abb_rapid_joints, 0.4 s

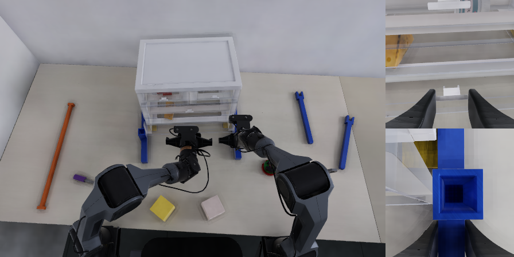R joints 15 113 -60 -13 22 30, 380 -162 22, 34 4 -94, 7 -100 -2, 22. L joints -57 120 -62 -85 -43 45, 388 23 80, 83 2 -56, 2 -100 1, 29. Camera 10 -6 937, 41 2 -91, 5 -100 0
T_ROB_R: MoveAbsJ [15.4,113.2,-60.2,-13.0,22.1,30.0], vmax, fine, tool0;
T_ROB_R: g_MoveTo 22.1;
T_ROB_L: MoveAbsJ [-57.0,120.3,-62.1,-85.0,-42.8,45.4], vmax, fine, tool0;
T_ROB_L: g_MoveTo 29.3;

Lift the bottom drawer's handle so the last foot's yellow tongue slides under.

T_ROB_R: MoveAbsJ [15.8,113.8,-60.5,-14.6,22.0,29.9], vmax, fine, tool0;
T_ROB_R: g_MoveTo 0.0;
T_ROB_L: MoveAbsJ [-57.5,121.6,-62.1,-81.6,-46.2,42.0], vmax, fine, tool0;
T_ROB_L: g_MoveTo 0.0;
